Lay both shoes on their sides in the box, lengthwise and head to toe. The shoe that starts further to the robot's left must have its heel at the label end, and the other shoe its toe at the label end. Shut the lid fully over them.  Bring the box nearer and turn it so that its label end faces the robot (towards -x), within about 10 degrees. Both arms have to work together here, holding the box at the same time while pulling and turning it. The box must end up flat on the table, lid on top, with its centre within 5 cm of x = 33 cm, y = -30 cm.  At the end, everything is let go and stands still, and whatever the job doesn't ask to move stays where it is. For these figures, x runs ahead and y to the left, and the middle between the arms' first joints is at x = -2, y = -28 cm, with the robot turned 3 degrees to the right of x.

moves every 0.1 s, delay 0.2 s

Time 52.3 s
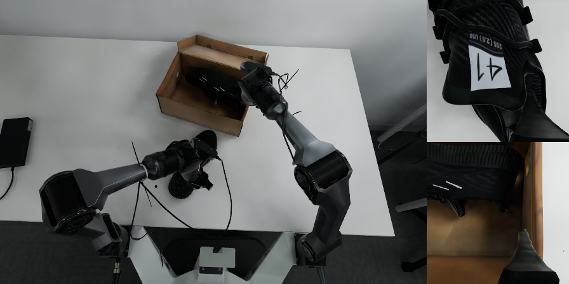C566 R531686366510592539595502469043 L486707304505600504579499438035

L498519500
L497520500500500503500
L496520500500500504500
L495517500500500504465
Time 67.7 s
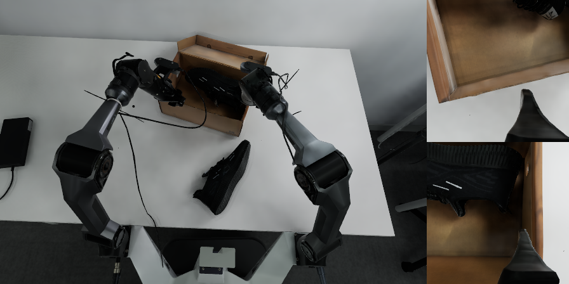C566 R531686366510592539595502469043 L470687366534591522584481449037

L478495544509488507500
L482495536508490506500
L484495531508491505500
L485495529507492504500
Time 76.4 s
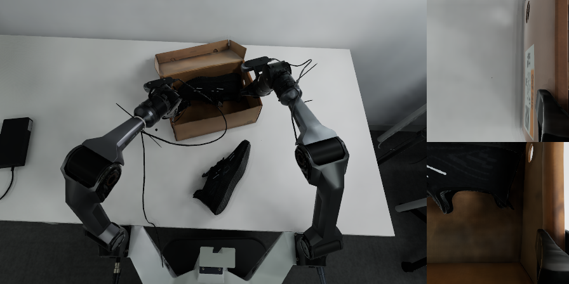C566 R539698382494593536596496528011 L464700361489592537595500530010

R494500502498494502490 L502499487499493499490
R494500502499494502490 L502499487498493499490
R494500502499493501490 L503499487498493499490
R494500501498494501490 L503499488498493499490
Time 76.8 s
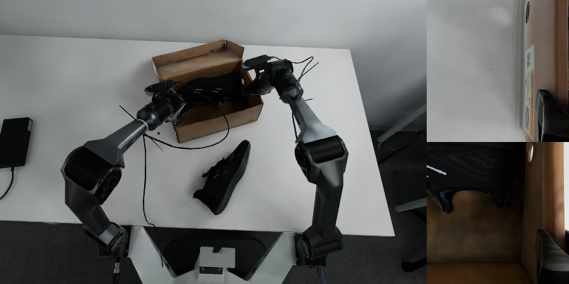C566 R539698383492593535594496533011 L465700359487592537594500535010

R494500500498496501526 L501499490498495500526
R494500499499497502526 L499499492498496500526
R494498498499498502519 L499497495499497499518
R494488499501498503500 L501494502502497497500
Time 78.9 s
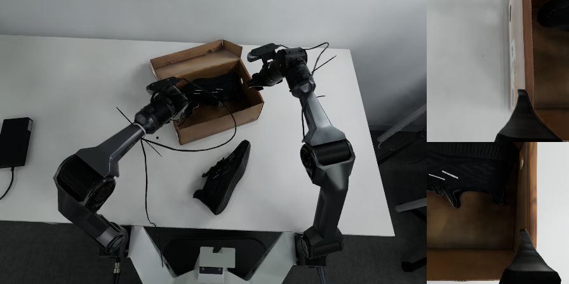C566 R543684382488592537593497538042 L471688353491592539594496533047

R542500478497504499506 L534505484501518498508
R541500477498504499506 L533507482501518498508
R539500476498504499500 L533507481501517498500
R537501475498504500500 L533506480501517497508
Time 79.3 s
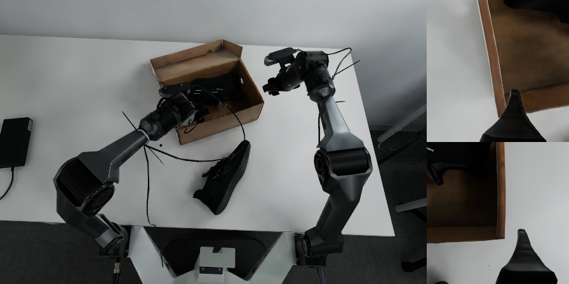C566 R555682374490594533594498534046 L481688348500592540598493517057

R536503473499504500500 L533505479501517497508
R535503472499504500500 L532505478501518497500
R533504471499504500507 L531505477502518497508
R531505469499505500507 L531505475502518497508
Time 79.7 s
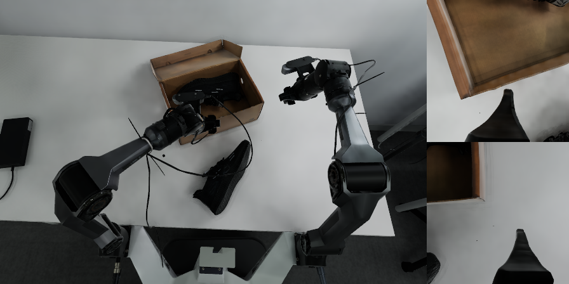C566 R566681364491594532595498531047 L491689341510591540599489500066

R530507468498505500500 L530505475502517497500
R527508466498505500500 L529505474502517497508
R526510464499505500500 L529505473502517497508
R523510466499505501500 L527504474502516497500
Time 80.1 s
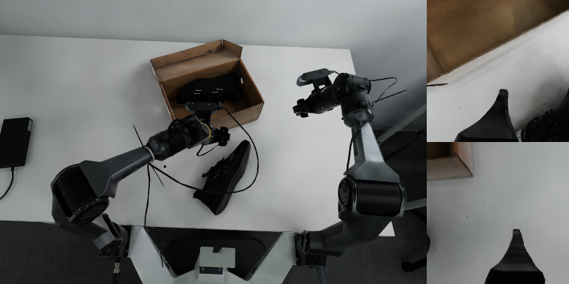C566 R575681352493595531596499527053 L500690334520590539597486482076

R517508477499504501500 L520503480501512498500
R513508481499503500507 L516503483501511499508
R511509482499503500507 L513503484501510499508
R510509481499503500500 L512504484501509499500
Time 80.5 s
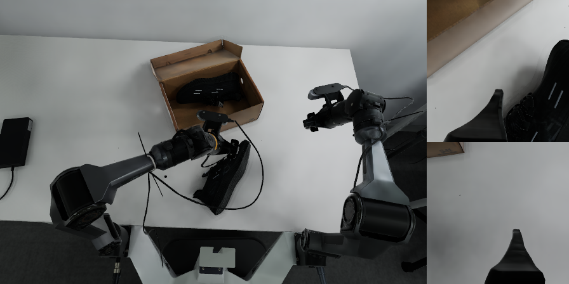C566 R581682342493595530597500523055 L507690326529589536593483468084

R509508484 L511504485501508499500
R508508487 L510503488501507499500
R507507490500503501500 L509503490501506499500
R506507491 L508503491501506499500
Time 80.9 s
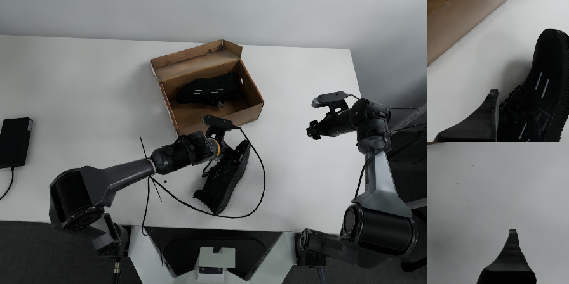C566 R583683336494595529598500521060 L510690322532588534590482461089

R506507492 L507503491501506499500
R506507492 L507503491501506499500
R506507492 L506503491501505499500
R505506494 L505503493501504500500
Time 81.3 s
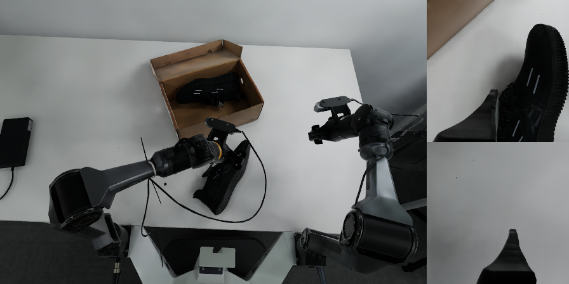C566 R584684333494595530598500520060 L512690320535588533588481457089

R504505497 L503503495501503500500
R503505499 L502503496
R503505499 L502503497
R503505499 L502503497
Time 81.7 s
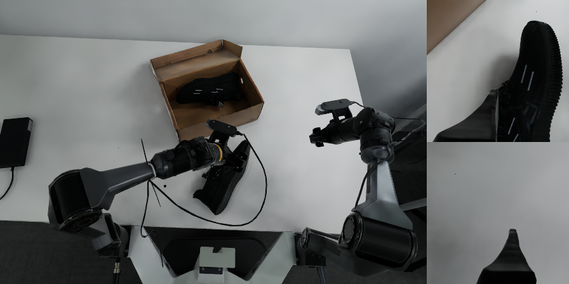C566 R585684331494595530598500520060 L513690318536587533587481455089

R503505499 L502503498
R502504499 L501503498
R501503500 L501502499
hold
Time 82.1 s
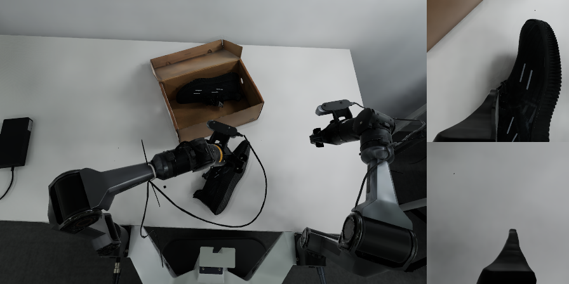C566 R585685331494595530598500519060 L513691318537587533587480454089

hold
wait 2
L507512506
L515524510
L515525510499501500500
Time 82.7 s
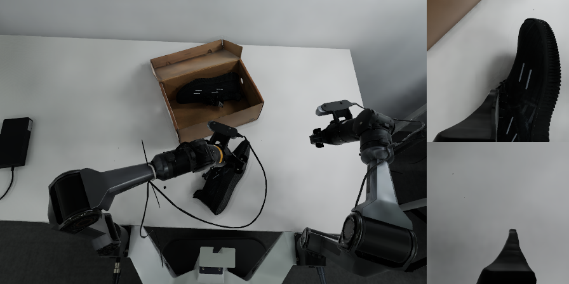C566 R585685331494595530598500519060 L513691317537587533586481454089

L514527512
L513525513
L511519511
L510517510
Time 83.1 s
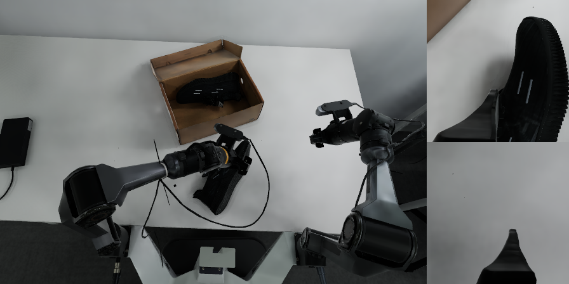C566 R585685331494595530598500519060 L518699319537587532585481451089

L509515510
L509514510
L506510509
L504508508
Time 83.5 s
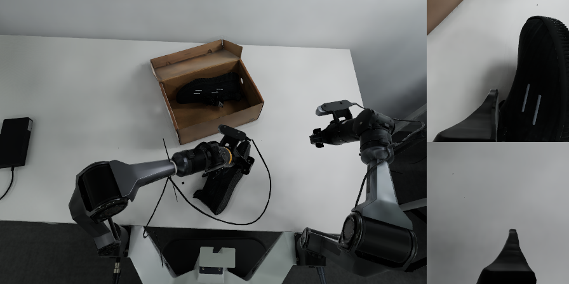C566 R585685331494595530598500519060 L521704321538587531585481451089

L504508508
L504509508
L504509508
L504509508
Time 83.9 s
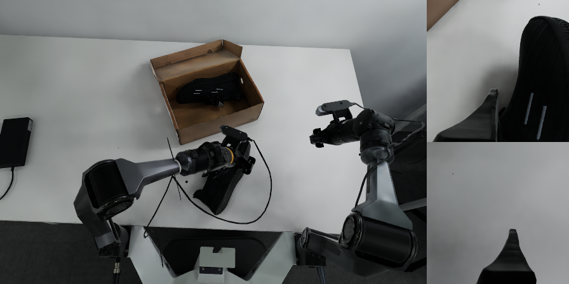C566 R585685331494595530598500519060 L522708322538587531585481451089

L504508508
L503506507500498500460
L502504506500498500460
L502502506499497499460
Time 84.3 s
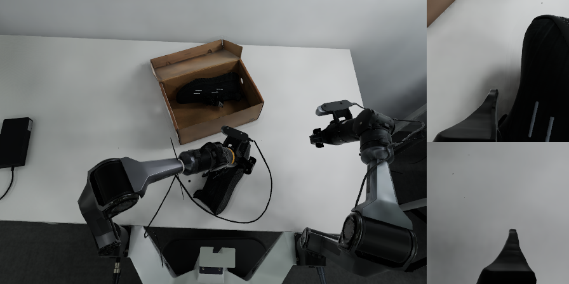C566 R585685331494595530598500519060 L523710323538587531585481451082

L503502502499497499473
L503502502499498499473
L503502502498497499473
L503502502
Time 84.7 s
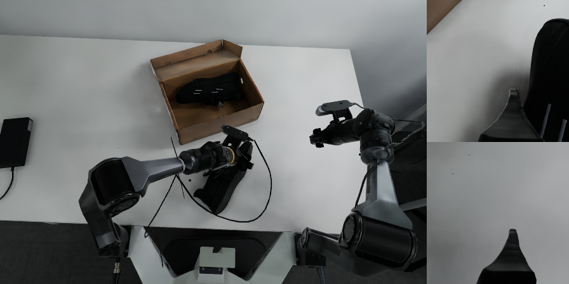C566 R585686331494595530598500519060 L523710324537587532585482451057

L502502502
L502502501
L502502501
L501501501
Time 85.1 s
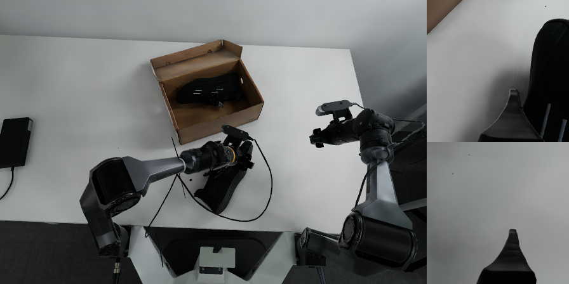C566 R585686331494595530598500519060 L523710325537587532585482451057

hold
hold
hold
L501484503501501499490
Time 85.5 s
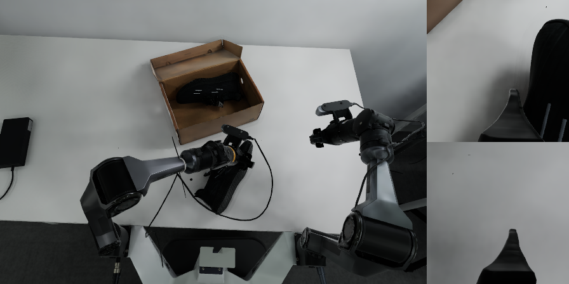C566 R585686331494595530598500519060 L523710325537587532586481452057

L501468507502502499490
L500451513504504499490
L498437519506506500490
L497428524507507499490
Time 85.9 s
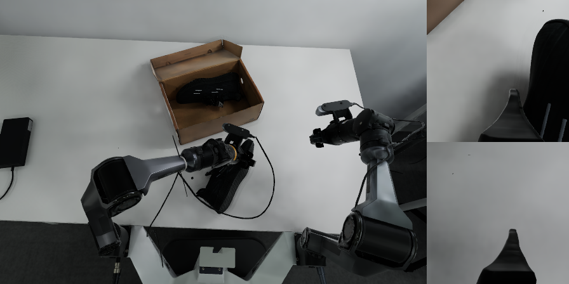C566 R585686331494595530598500519060 L525708326537587531586480453057

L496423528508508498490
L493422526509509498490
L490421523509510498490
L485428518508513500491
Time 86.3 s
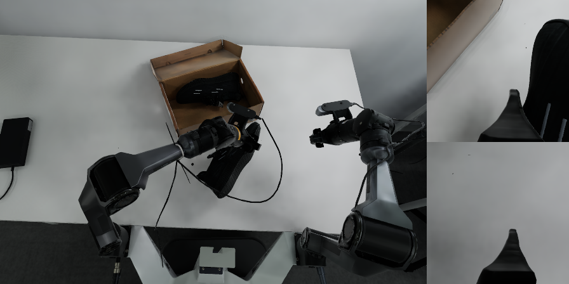C566 R585686331494595530598500519060 L527689335542584534582481447048

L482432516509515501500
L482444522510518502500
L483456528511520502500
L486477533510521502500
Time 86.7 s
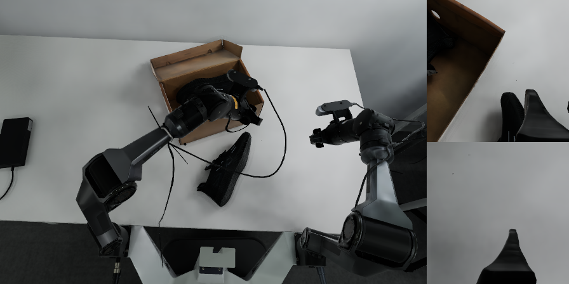C566 R585686331494595530598500519060 L526665345551578537574482435030

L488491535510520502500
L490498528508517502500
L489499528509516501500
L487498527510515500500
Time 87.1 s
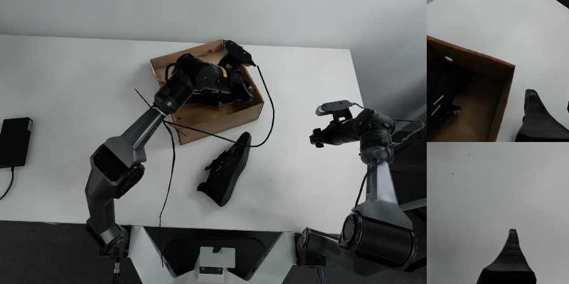C566 R585686331494595530598500519060 L523656359559572535560489421030

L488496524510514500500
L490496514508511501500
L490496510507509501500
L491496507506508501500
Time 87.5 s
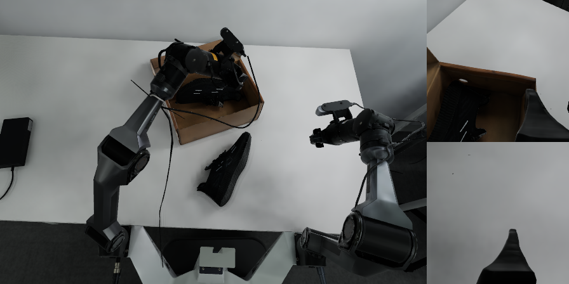C566 R585686331494595530598500519060 L521657370566567534550496413030

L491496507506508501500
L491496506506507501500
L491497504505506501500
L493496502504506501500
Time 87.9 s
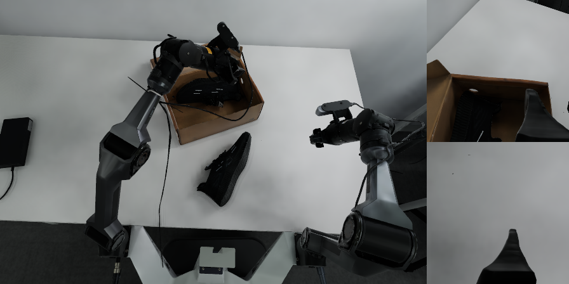C566 R585686331494595530598500519060 L520656375569564534544500410030

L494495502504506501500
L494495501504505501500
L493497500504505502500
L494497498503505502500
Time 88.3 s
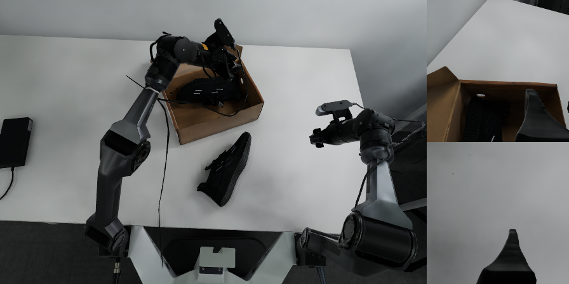C566 R585686331494595530598500519060 L518656378571561535542503409030

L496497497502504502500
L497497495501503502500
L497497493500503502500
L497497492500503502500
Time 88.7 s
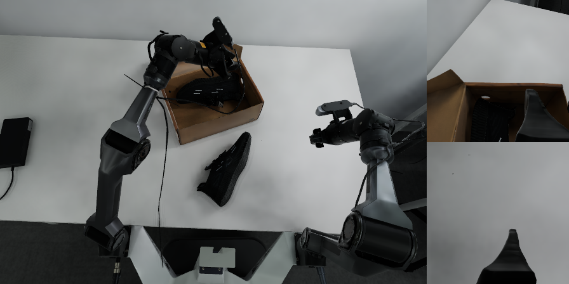C566 R585686331494595530598500519060 L517656380572560535540505409030

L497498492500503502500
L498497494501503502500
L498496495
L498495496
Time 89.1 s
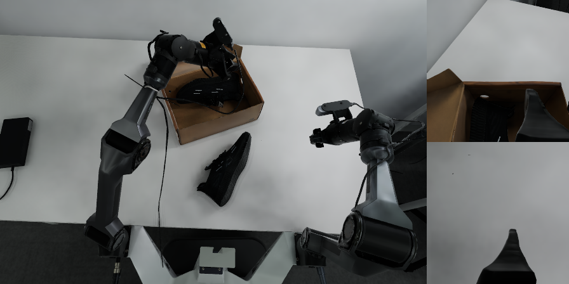C566 R585686331494595530598500519060 L517657379572561534539505408030

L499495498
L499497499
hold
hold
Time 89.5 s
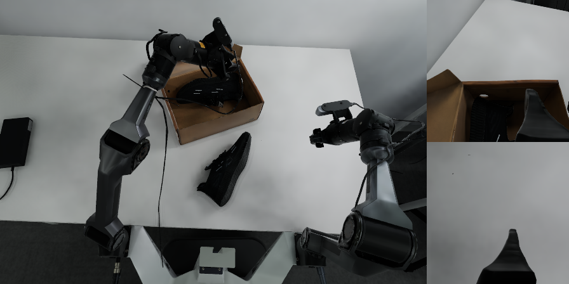C566 R585686331494595530598500519060 L517656378572561533537507407030

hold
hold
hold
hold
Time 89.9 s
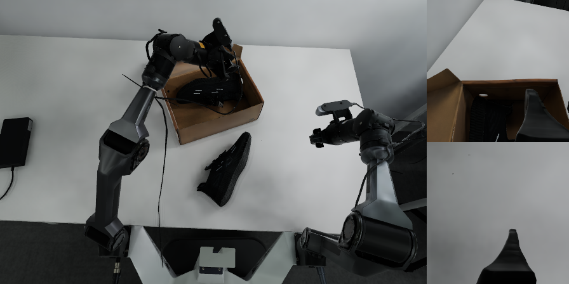C566 R585686331494595530598500519060 L517656378572562533537506407030

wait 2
L506508493494495500506
L511518484487490501506
L514525477483486502510
L516529471482485504508
L513529469483484504512
